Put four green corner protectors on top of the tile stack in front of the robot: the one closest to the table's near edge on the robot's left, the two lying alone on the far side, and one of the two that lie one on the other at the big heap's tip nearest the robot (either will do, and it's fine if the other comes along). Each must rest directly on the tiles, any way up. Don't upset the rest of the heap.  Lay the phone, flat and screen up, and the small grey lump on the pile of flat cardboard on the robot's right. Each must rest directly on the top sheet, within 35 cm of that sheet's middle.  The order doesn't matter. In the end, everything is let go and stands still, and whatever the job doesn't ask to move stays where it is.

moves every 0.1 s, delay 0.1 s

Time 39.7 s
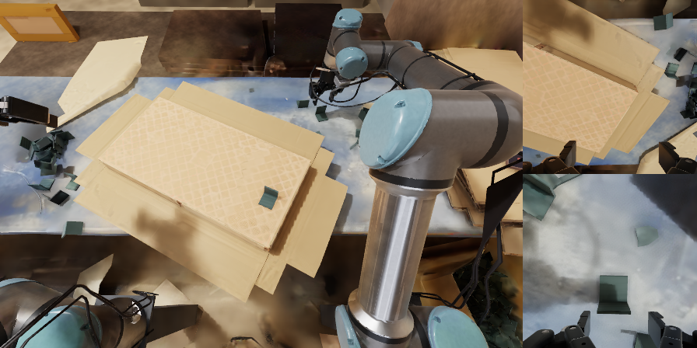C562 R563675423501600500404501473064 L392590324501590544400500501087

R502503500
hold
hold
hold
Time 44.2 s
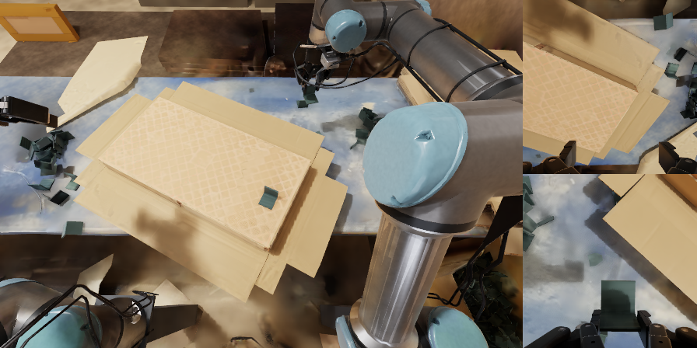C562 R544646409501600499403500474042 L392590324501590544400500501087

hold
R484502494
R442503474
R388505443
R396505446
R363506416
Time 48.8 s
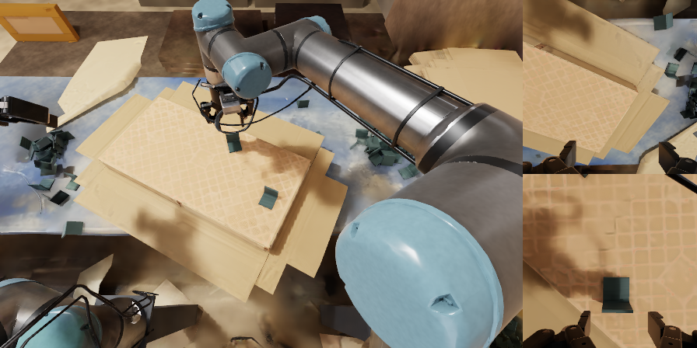C562 R479641364500600500403500474063 L392590324501590544400500501087

R499505500
R500505499
R500504499
R500503500
hold
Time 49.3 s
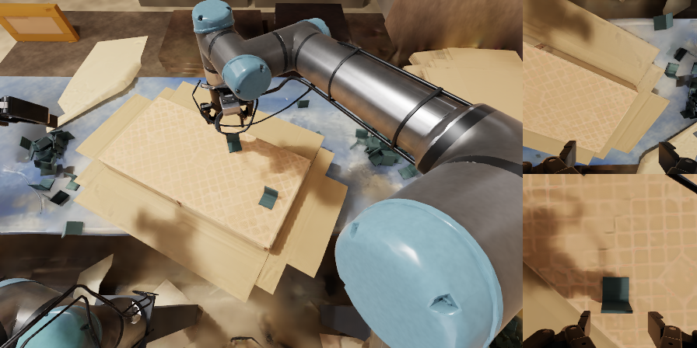C562 R479642364500600500403500474063 L392590324501590544400500501087

hold
hold
hold
R500498500
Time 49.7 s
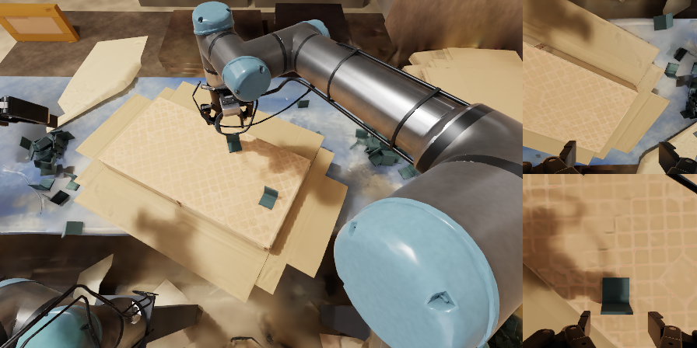C562 R479642364501600500403500474063 L392590324501590544400500501087

R500498500
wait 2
R510505519
R538521565500504500500
R583546625500508500500
R578544616500508500500
R564536592500506500500
R600551614500508500500
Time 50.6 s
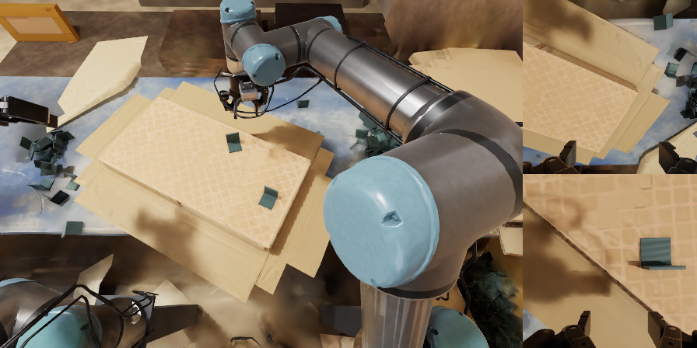C562 R492649385500600500402500479063 L392590324501590544400500501087

R580541588500506500500
R566533569500505500500
R603550590500507500500
R584540570500506500500
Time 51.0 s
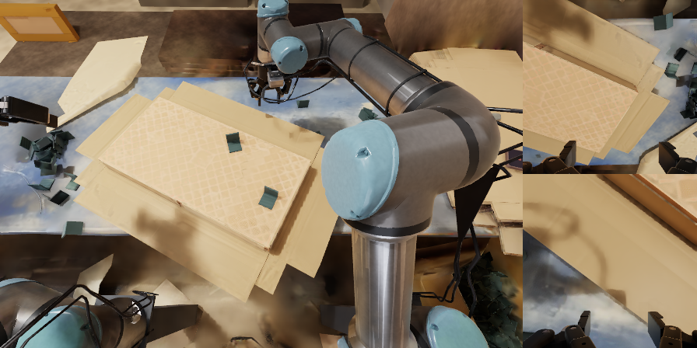C562 R510659406500600499401500484063 L392590324501590544400500501087

R617555586500507500500
R592543564500506500500
R589541556500505500500
R562529537500504500500
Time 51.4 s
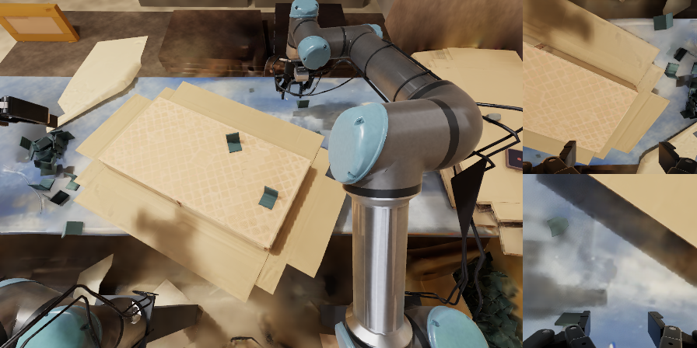C562 R533669425500600499401500489063 L392590324501590544400500501087

R540520523
R523512513
R512507507
R506504503
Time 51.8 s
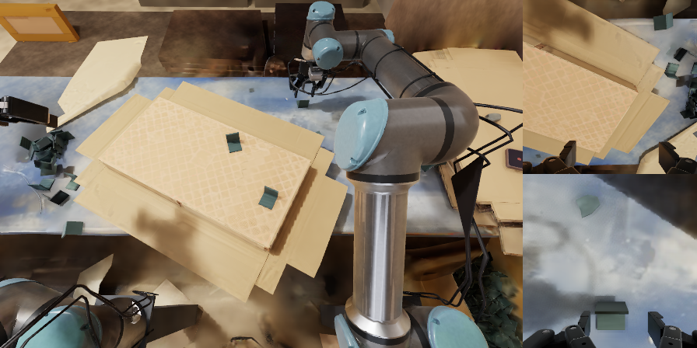C562 R545675432500600499400500492063 L392590324501590544400500501087

R503503502
R502502501
hold
hold
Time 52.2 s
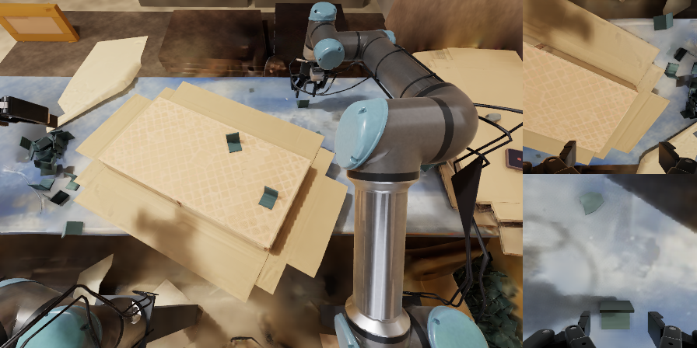C562 R546675433500600499400500492063 L392590324501590544400500501087

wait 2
R500505498
R500511498
R501517497
R501521497
R501524498
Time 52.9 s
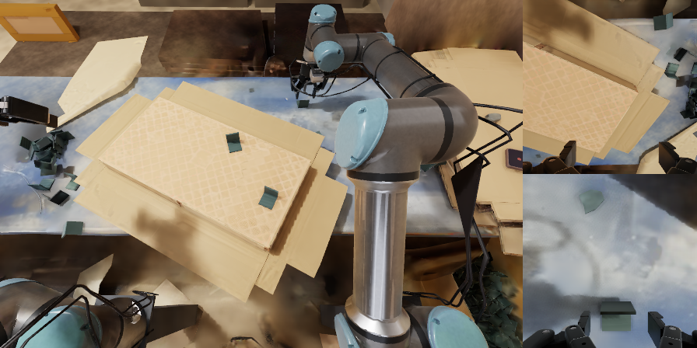C562 R546677432500600500400500492063 L392590324501590544400500501087

R501525498
R500522499
R500516499500500500460
R500511499500500500460
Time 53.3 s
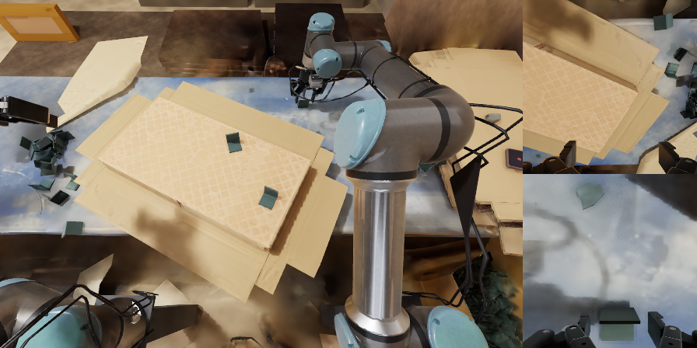C562 R546683432500600500400500492063 L392590324501590544400500501087

R500506499500500500460
R500504499
R500502499500500500469
R500502499500500500475
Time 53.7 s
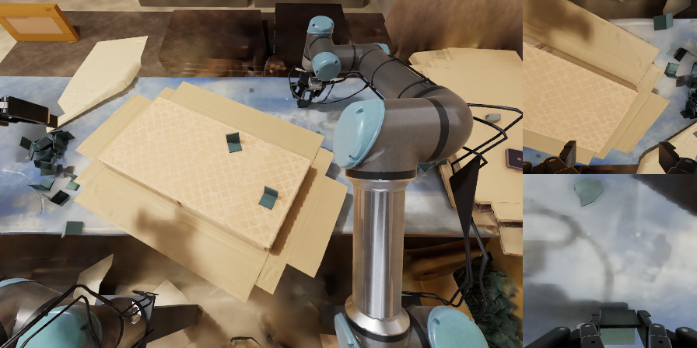C562 R546685432500600500400500492042 L392590324501590544400500501087

R500502498499500500475
R500502498499500500475
R500502498
R500502498
R500502498
R500502499
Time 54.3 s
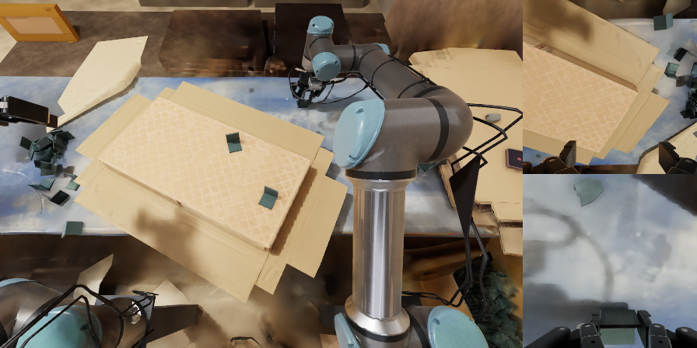C562 R546685432500600500400500492042 L392590324501590544400500501087

R500478499
R500454499
R493436484
R485423470
R478420456
